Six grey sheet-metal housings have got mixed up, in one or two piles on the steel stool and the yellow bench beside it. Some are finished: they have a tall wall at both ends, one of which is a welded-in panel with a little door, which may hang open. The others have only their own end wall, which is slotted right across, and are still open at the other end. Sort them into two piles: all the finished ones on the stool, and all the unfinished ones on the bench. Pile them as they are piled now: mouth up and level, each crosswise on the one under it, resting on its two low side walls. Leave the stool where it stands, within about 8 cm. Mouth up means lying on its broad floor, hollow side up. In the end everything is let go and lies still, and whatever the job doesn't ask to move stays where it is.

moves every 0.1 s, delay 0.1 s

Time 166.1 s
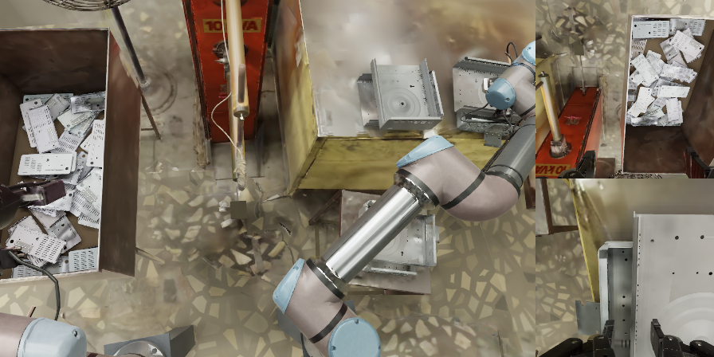C572 R718769403528596497512500599039 L410658295492588548401499485088

R499505501
R498504501
R498504501
R498503501
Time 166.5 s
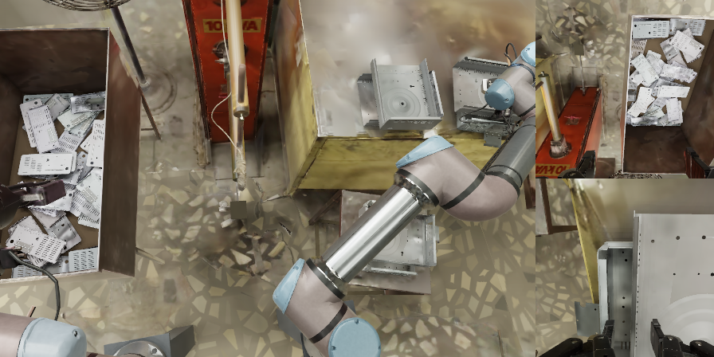C572 R718770403528596497512500599039 L410658295492588548401499485088

R499502501
hold
hold
hold
hold
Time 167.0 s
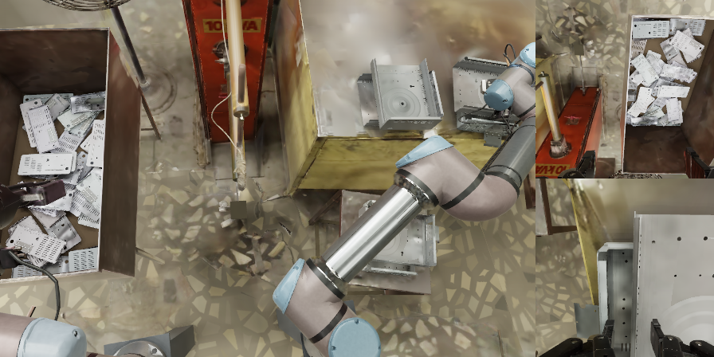C572 R718770403528596497511500599039 L410658295492588548401499485088

hold
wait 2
R500499500500499500460
R500500499500499500460
R500500499500499500460
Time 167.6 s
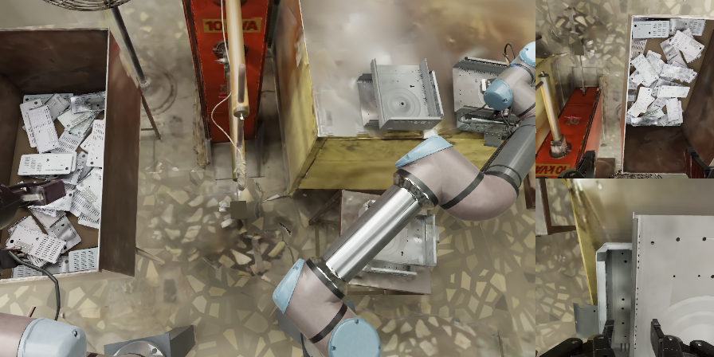C572 R718770404528596497511500599035 L410658295492588548401499485088

hold
R500498500500500500468
R500497500500500500483
R500498500
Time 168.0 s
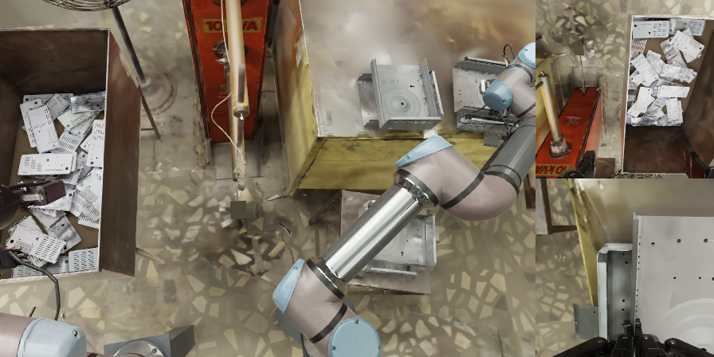C572 R718771403528596497510500599003 L410658295492588548401499485088

R500498500
R501498500
hold
hold
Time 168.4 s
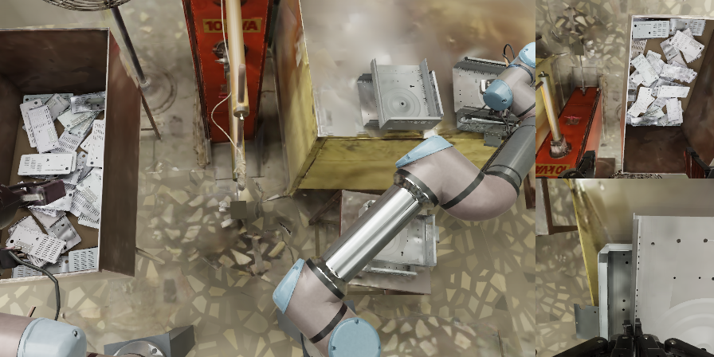C572 R718770403527596497510500599003 L410658295492588548401499485088

hold
hold
R500487500
R500472499
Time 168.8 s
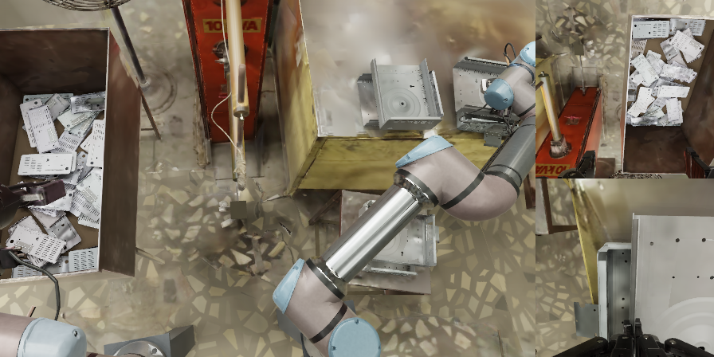C572 R718769404528596497511500599003 L410658295492588548401499485088

R491454496
R484438492
R468433486500498500497
R454435480500495500497
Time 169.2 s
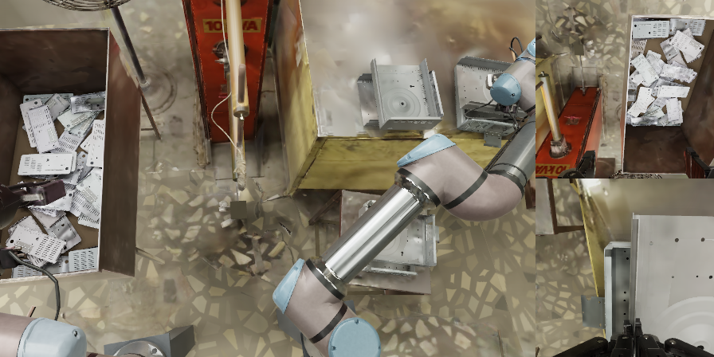C572 R716759402528596497511500599003 L410658295492588548401499485088

R442439476500492500497
R435441473500491500497
R448457478500492500497
R463471484500494500497
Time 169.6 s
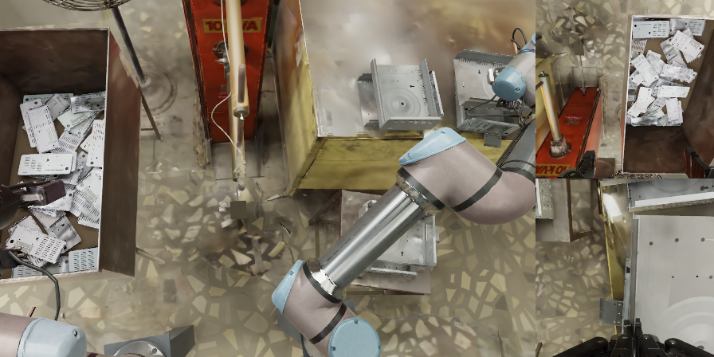C572 R703744396528596498505501600003 L410658295492588548401499485088

R478484491500497500497
R488492496
R493496499
R496497500
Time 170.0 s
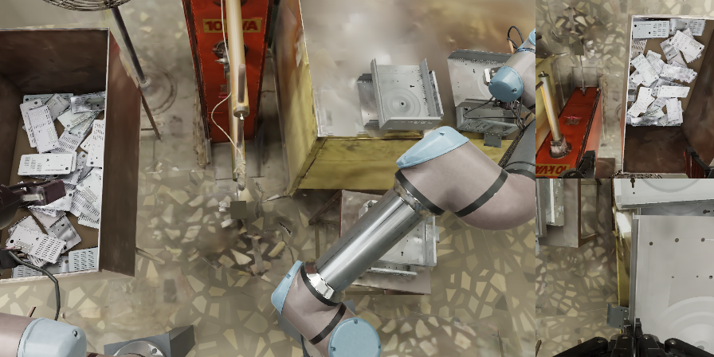C572 R698740394528596498502501600004 L410658295492588548401499485088

R497498501
hold
hold
hold
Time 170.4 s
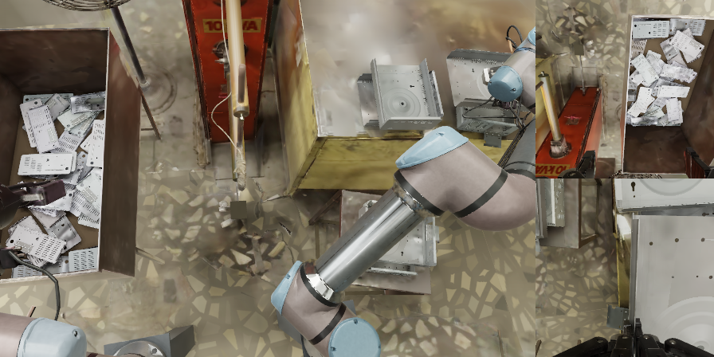C572 R697740394528596499502501600004 L410658295492588548401499485088

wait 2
R489502503
R455504511500498500497
R410507517500496500497
R364509518500495500497
R382507513500495500497
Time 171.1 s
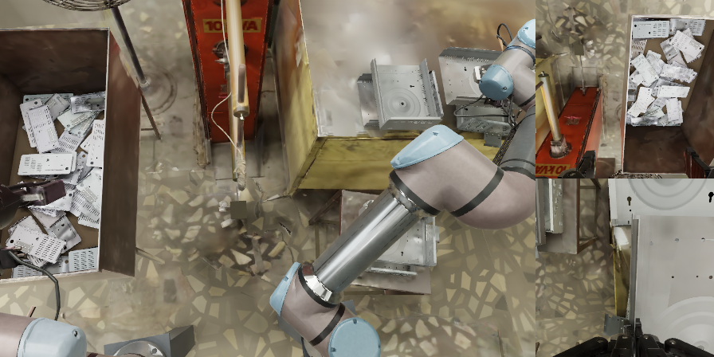C572 R684741397527596499500500600004 L410658295492588548401499485088

R365509506500495500497
R369510497500495500497
R397508495500496500497
R416507492500497500497
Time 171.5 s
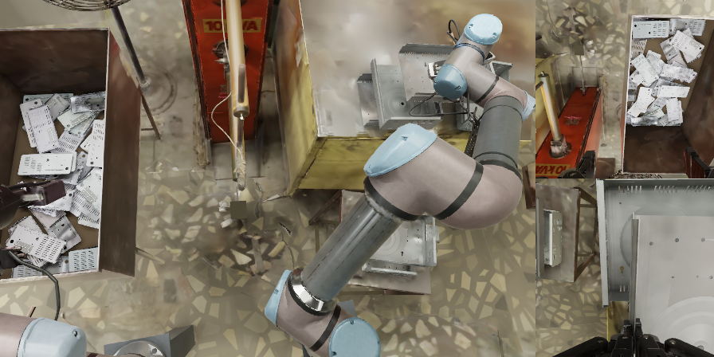C572 R652743399527596501496500600004 L410658295492588548401499485088

R447505493
R468503495
R483501497
R492501498
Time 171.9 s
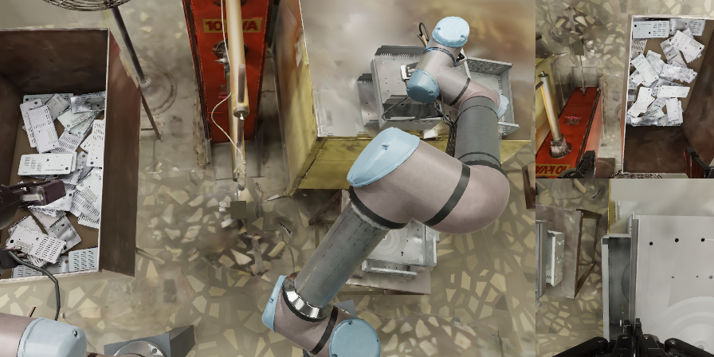C572 R640744398527596501495500600004 L410658295492588548401499485088

R497500498
hold
R502500500
R503500500
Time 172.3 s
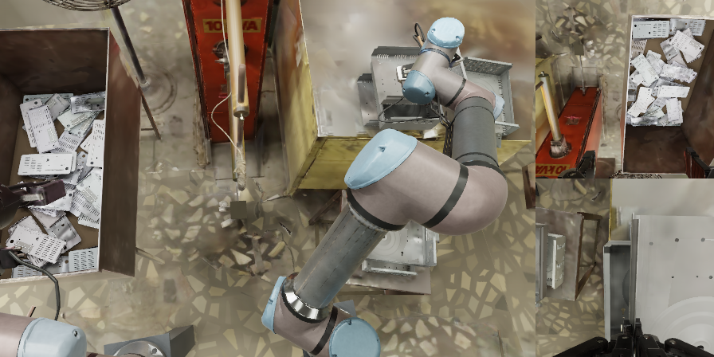C572 R638744397527596501495500600004 L410658295492588548401499485088

R503500501
R503500501
R503500501
R502501500
R501502499
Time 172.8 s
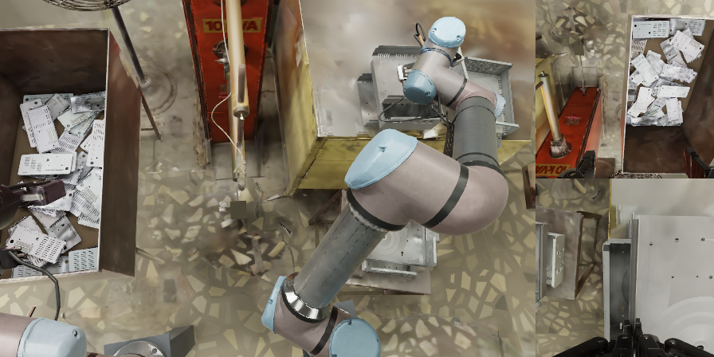C572 R639743398528596501495500600004 L410658295492588548401499485088

hold
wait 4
R498504500
R498509500
R498512500
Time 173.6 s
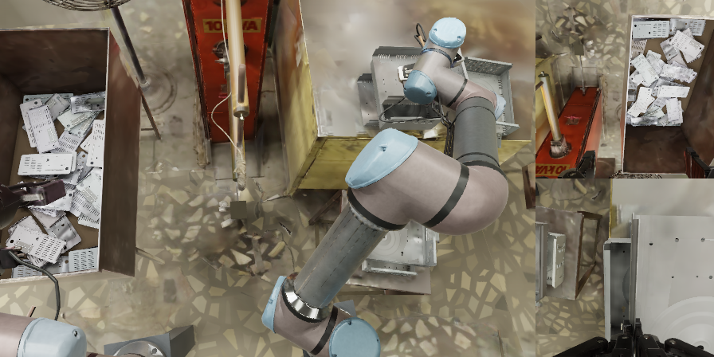C572 R639744397527596501495501600004 L410658295492588548401499485088

R499515501
R499515501
R499515501
R499514501
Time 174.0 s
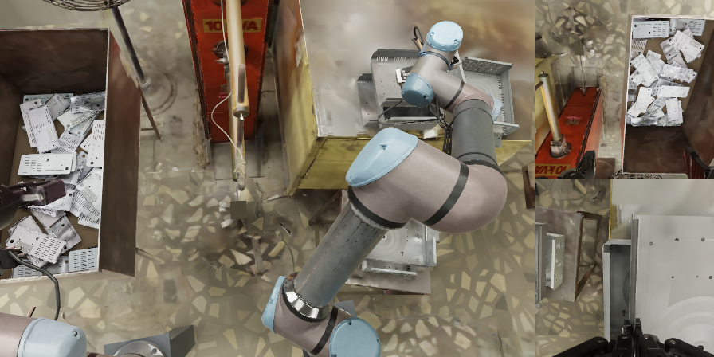C572 R639748397527596501495501600004 L410658295492588548401499485088

R499513501
R500512501
R500511501
R500510501
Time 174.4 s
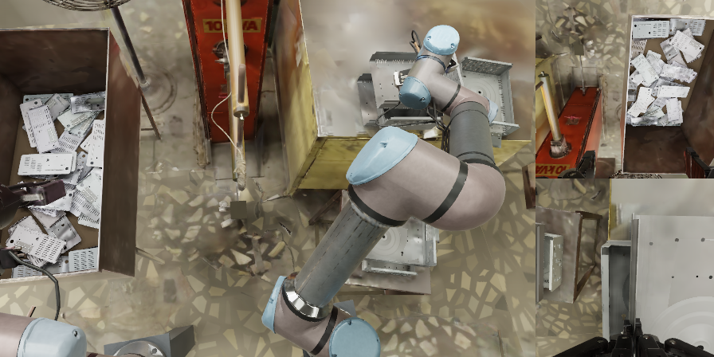C572 R639751397527596501495501600004 L410658295492588548401499485088

R500508501
R500507501
R500507501
R500506501
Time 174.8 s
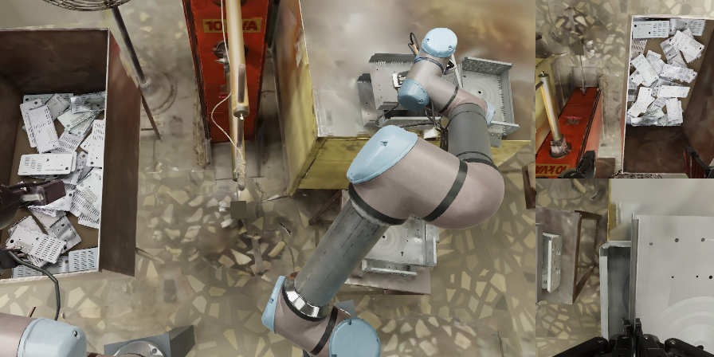C572 R639753397527596501495501600004 L410658295492588548401499485088

R500506501
R500505501
R500504501
R500504501
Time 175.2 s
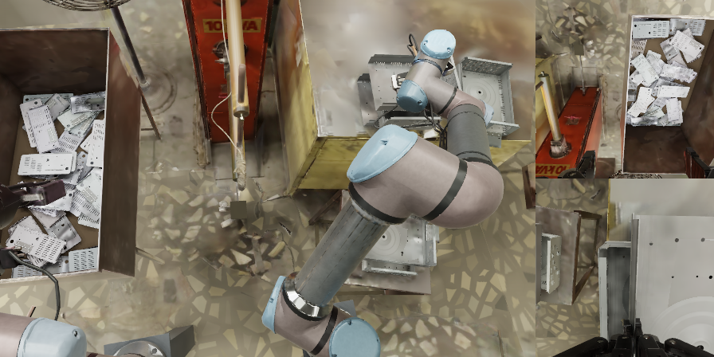C572 R639754397527596501495501600004 L410658295492588548401499485088

R499504501
R499504501
R499504501
R500504501
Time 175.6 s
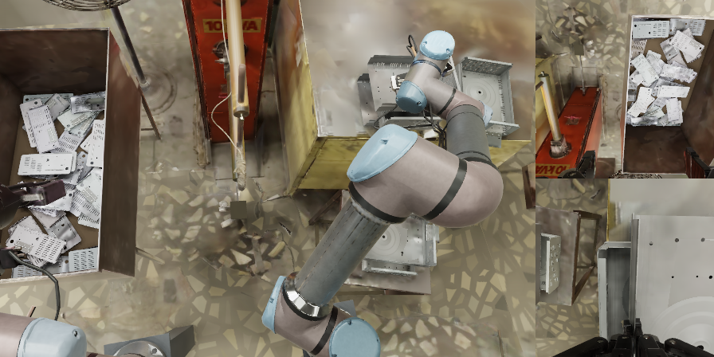C572 R639755397527596501495501600004 L410658295492588548401499485088

R500504501
R500504501
R500504501
R499504500
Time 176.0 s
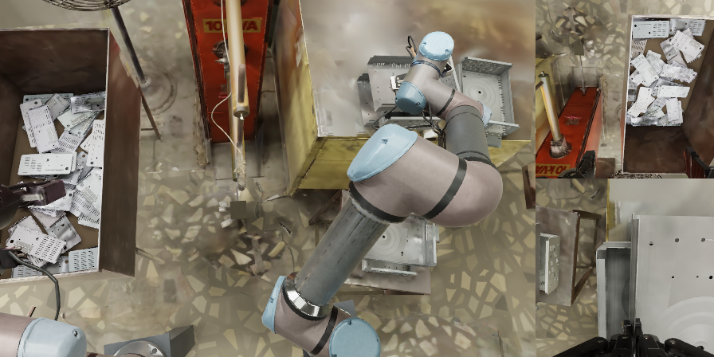C572 R639756397527596501495500600004 L410658295492588548401499485088

R499503500
R499502500
hold
hold
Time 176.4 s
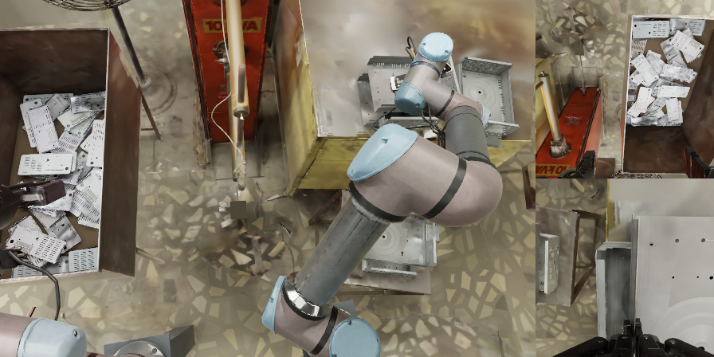C572 R639757397527596501495500600003 L410658295492588548401499485088

hold
R500500501500500500536
R500500501500500500536
R500499500500500500536
R500499500500500500536
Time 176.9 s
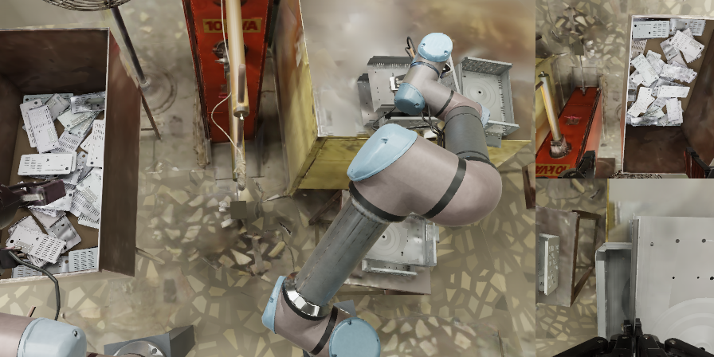C572 R639757397527596501495500600009 L410658295492588548401499485088

R500484500500500500530
R501469500500500500514
R516454506500492500500
R531443513501484500500
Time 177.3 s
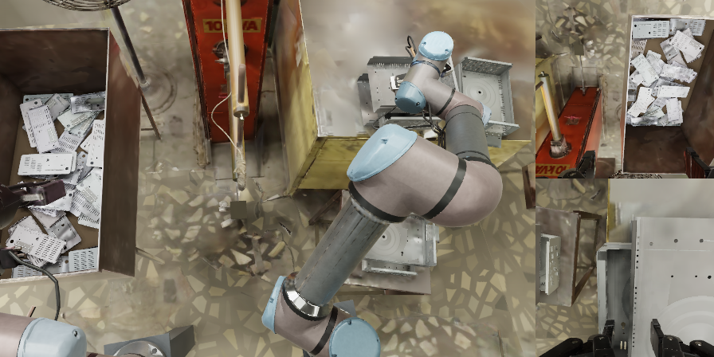C572 R639753398527596501494501600039 L410658295492588548401499485088

R547440518500477500500
R558439522500472500500
R565439525500469500500
R552454519500476500500
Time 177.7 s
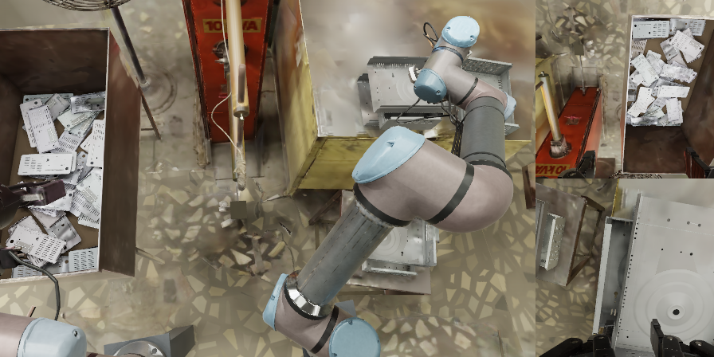C572 R650739403526596507475500597039 L410658295492588548401499485088

R554458519500475500500
R556458520500475500500
R562454522500472500500
R567450524500470500500
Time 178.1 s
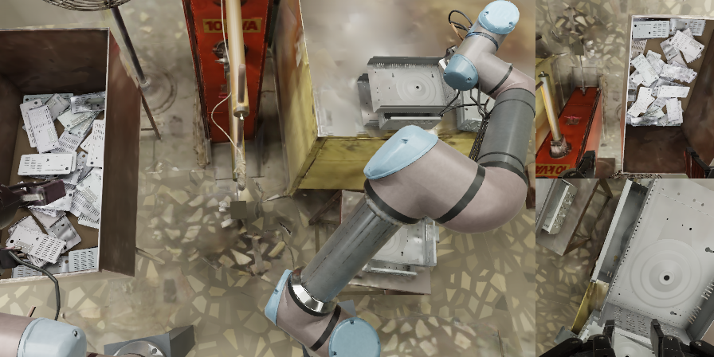C572 R663728408524596512455500589039 L410658295492588548401499485088

R570448526500468500500
R554460519500476500500
R538473512500483500500
R522485506500491500500
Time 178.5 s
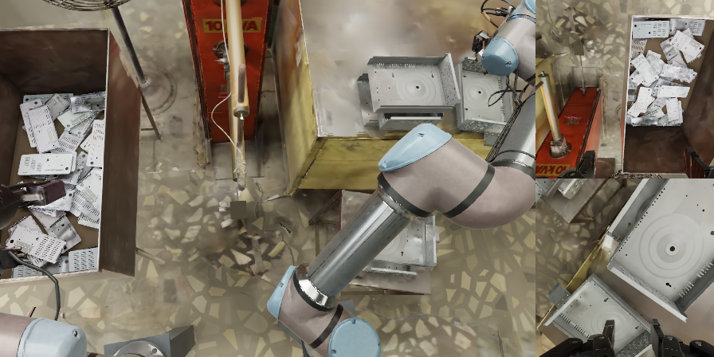C572 R678717414521596517435500576039 L410658295492588548401499485088

R511493502500495500500
R506497501
R503499500
R502500499
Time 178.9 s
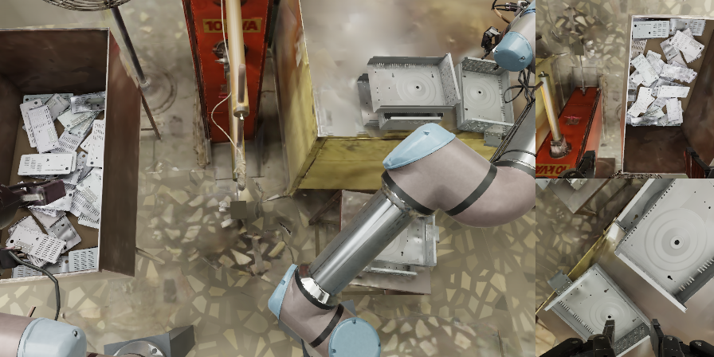C572 R680715415520596518432500573039 L410658295492588548401499485088

hold
hold
hold
R501505501500499500500
R506515504499495500500
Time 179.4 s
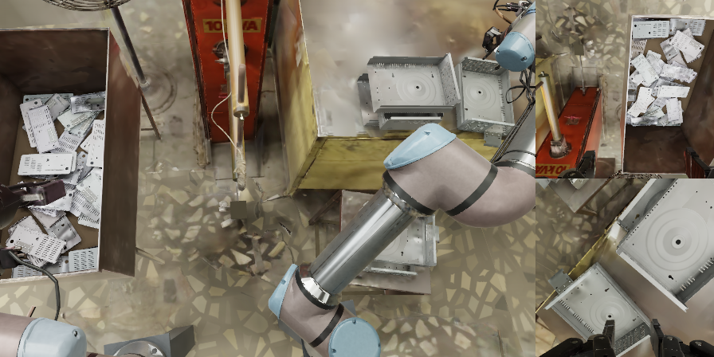C572 R681716414520596518432500573039 L410658295492588548401499485088

R513531509498488501500
R521551513497480501500
R528568517496473502500
R532585518495467502500
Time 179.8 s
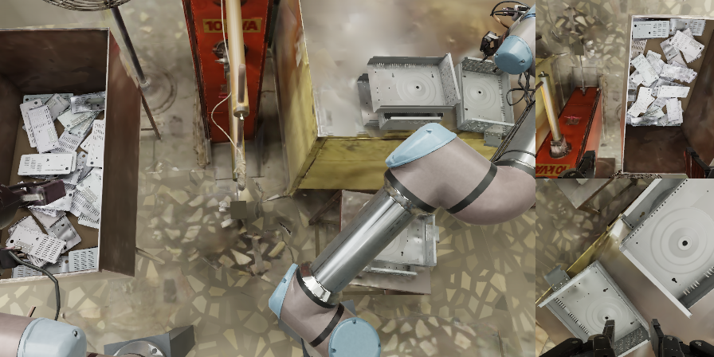C572 R684724416517597518424501565039 L410658295492588548401499485088

R535596517496463502500
R534603514496461502500
R531603510497461502500
R527597507498464502500
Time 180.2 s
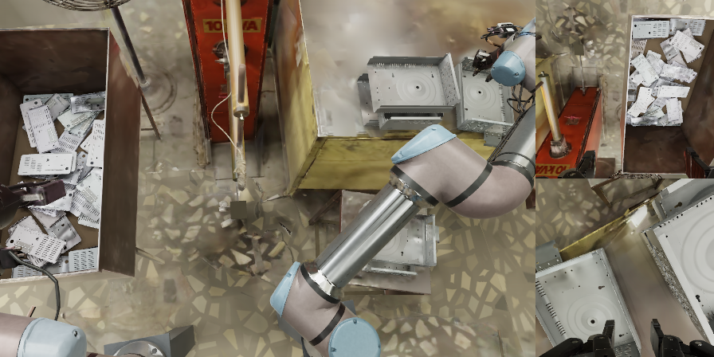C572 R692747420509598519408501539039 L410658295492588548401499485088

R521583504499469502500
R515564502499477502500
R509542501500485501500
R505524500500491501500
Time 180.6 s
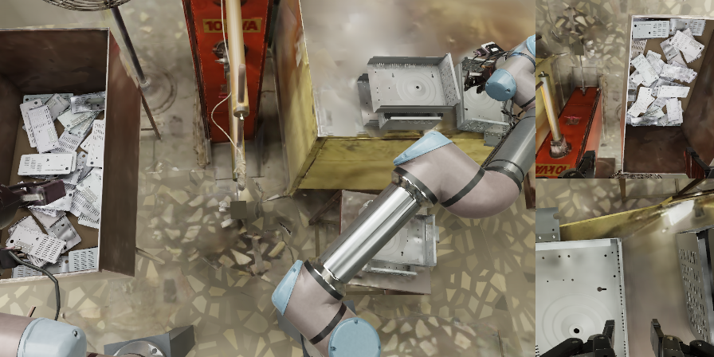C572 R697766421503598519401500515039 L410658295492588548401499485088

R503512500500496500500
R501506500
R501502500
hold
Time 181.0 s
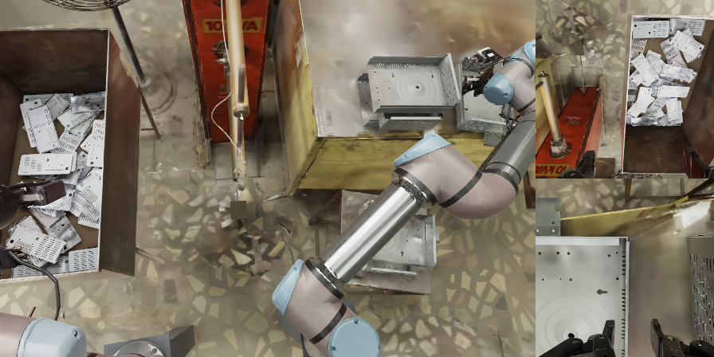C572 R698769421502598520401500512039 L410658295492588548401499485088

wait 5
R501505500
R503510499
R504514498
R505516497500499500500
R504514497
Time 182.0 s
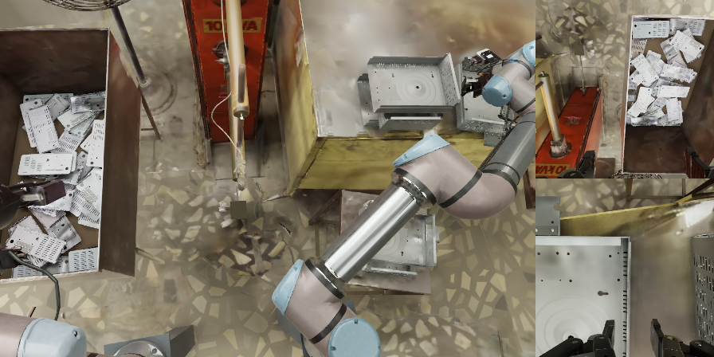C572 R699771421502598520401500512039 L410658295492588548401499485088

R503515497
R501515498
R501515499
R500514499
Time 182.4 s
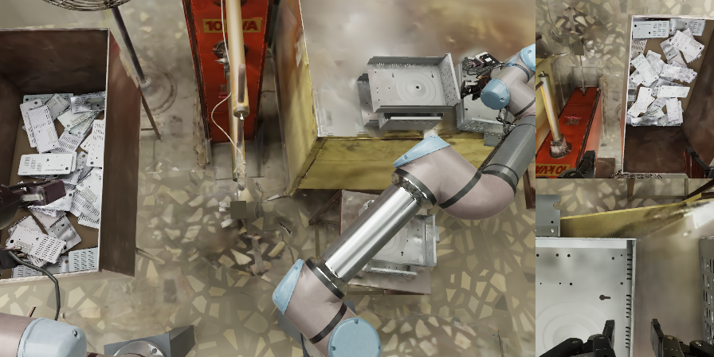C572 R700775420503598520401500511039 L410658295492588548401499485088

R500513499
R499512500
R499511500
R499510500
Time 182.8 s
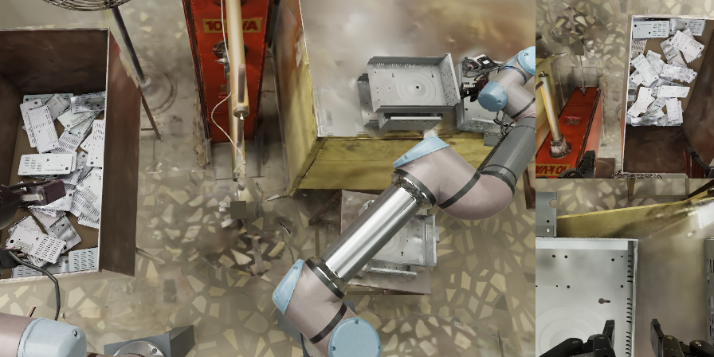C572 R700778420503598520401500511039 L410658295492588548401499485088

R499509500
R499508500
R499508500
R499507500
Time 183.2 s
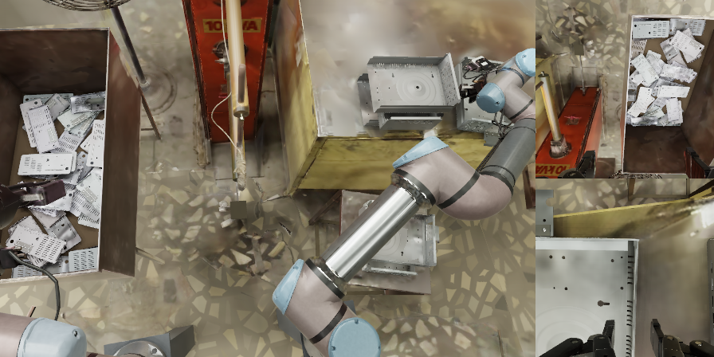C572 R700779420503598520401500511039 L410658295492588548401499485088

R499507500
R499506499
R499506499
R499505499
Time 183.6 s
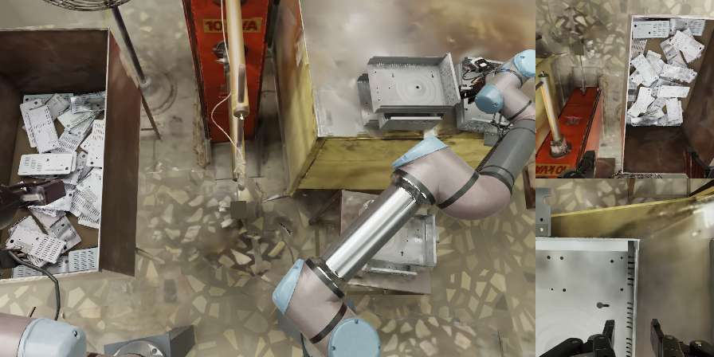C572 R700781420503598520401500511039 L410658295492588548401499485088

R499505500
R499505500
R499505500
R500505500
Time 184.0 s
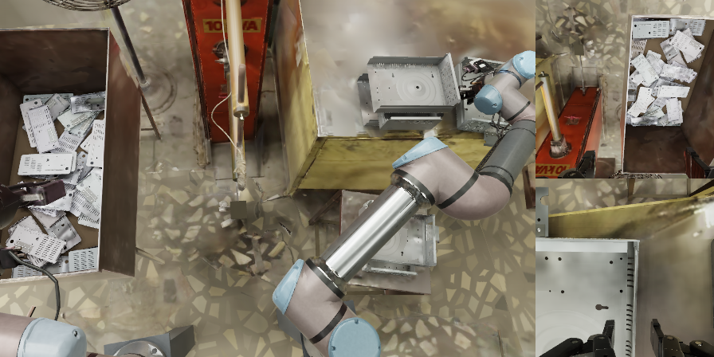C572 R700782420502598519401500511039 L410658295492588548401499485088

R500505500
R500505500
R500504500
R500502500
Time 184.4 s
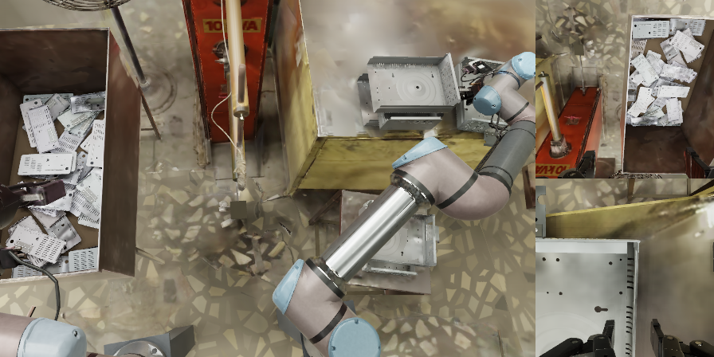C572 R700783420502598519401500511039 L410658295492588548401499485088

hold
hold
hold
R499501500500500500461
R499501500500500500461
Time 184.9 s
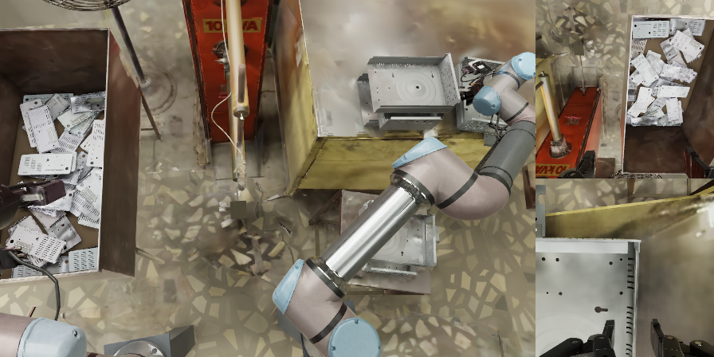C572 R700783420502598520401500511039 L410658295492588548401499485088

R499501500500500500461
hold
R500499500500500500469
R500499501500500500484
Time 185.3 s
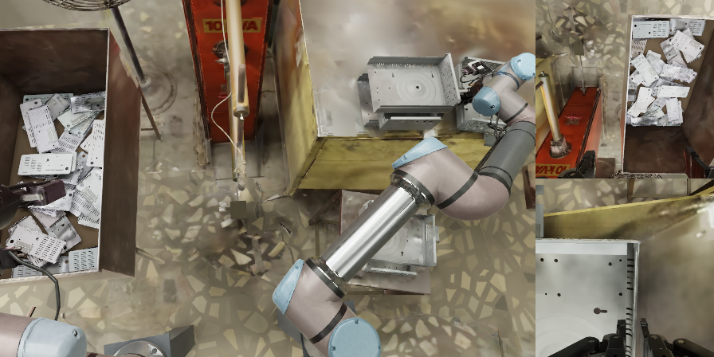C572 R699784420502598519401500511005 L410658295492588548401499485088

R500498501500500500495
R500498501500500500495
R500498500500500500495
R500499500
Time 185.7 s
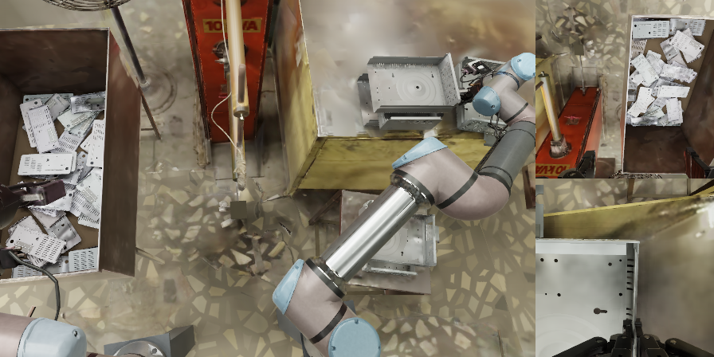C572 R699783420502598519401500511005 L410658295492588548401499485088

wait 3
R500486499
R499471497
R496457480
R493446463
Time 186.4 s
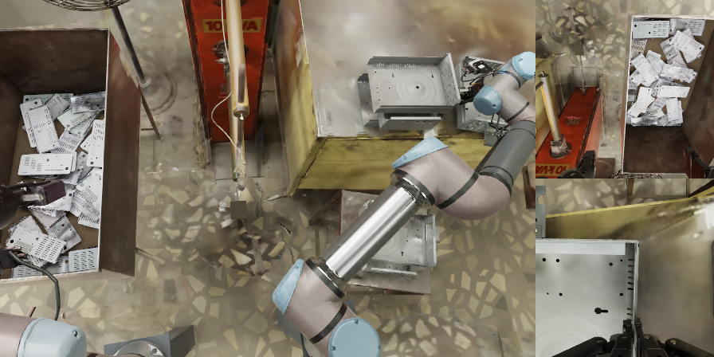C572 R699780420502598519401500511005 L410658295492588548401499485088

R490442447
R488440436
R489454448
R488454445
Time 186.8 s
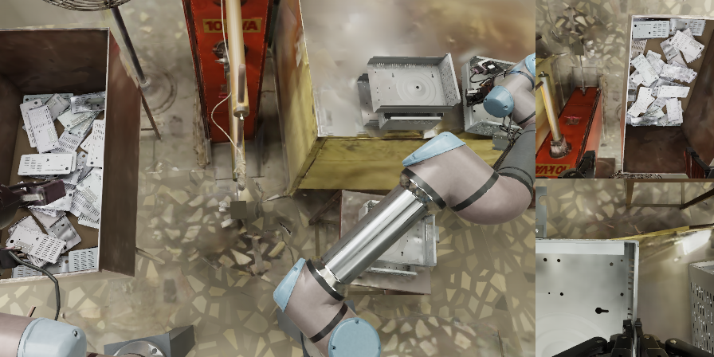C572 R697767407502598519401500511005 L410658295492588548401499485088

R487454442
R486451436
R485447430
R489458445
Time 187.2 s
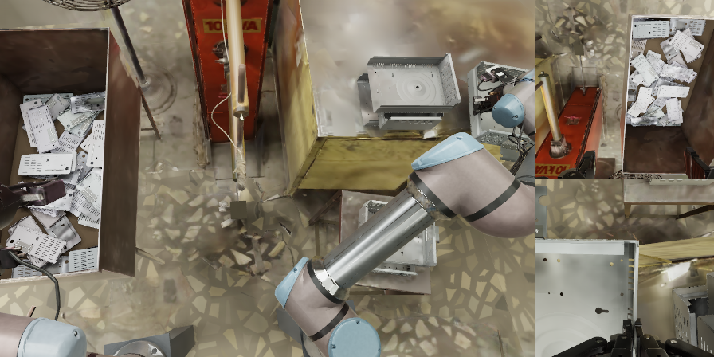C572 R693756393502598519401500511005 L410658295492588548401499485088

R488457443
R488456441
R487452435501499500495
R485448430
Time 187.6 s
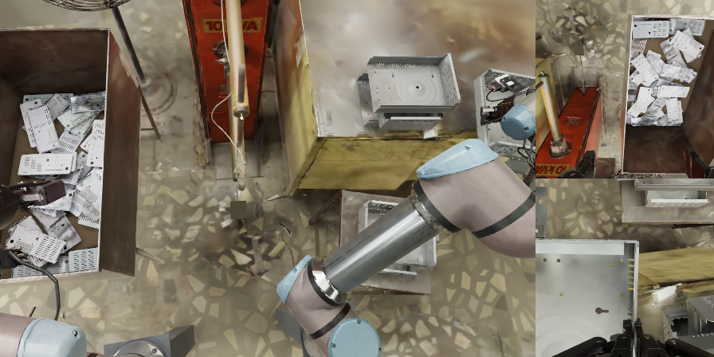C572 R690746379502598519401500511005 L410658295492588548401499485088

R484447426
R488459443
R487459442
R487458440
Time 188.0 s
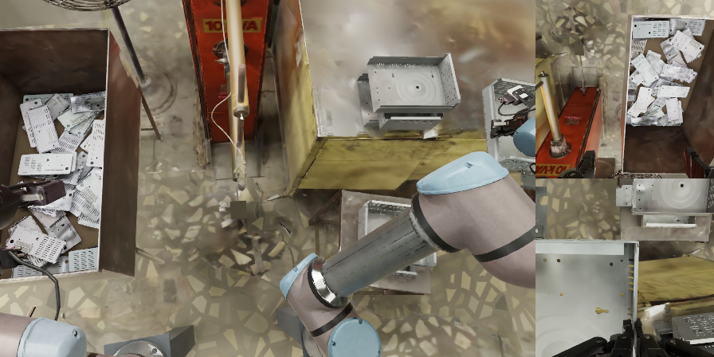C572 R687734363501598520401499510005 L410658295492588548401499485088

R486454434
R489463447
R492473463
R495484479
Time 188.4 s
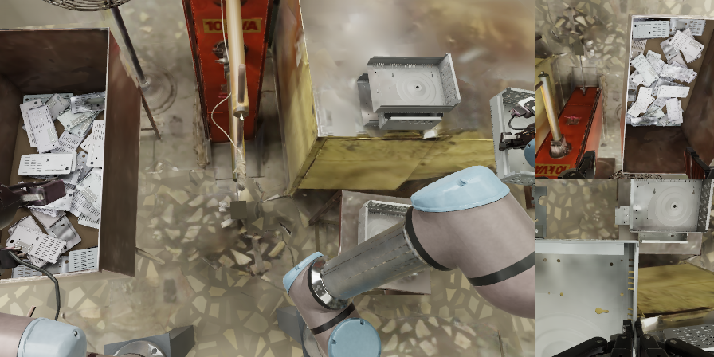C572 R684725350501598520401499510005 L410658295492588548401499485088

R497492489
R499496495
R500498497
R500498499
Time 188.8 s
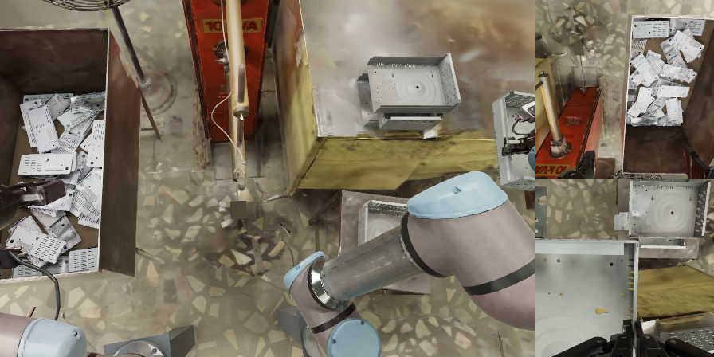C572 R683723347502598520401499510005 L410658295492588548401499485088

hold
hold
hold
hold
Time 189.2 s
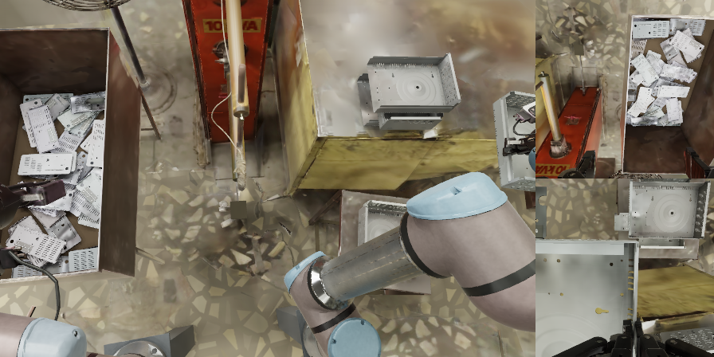C572 R683722347502598520401500510005 L410658295492588548401499485088

hold
R501504500
R501514498
R500530495
R498550490
R495570484
R490587478
R484601471
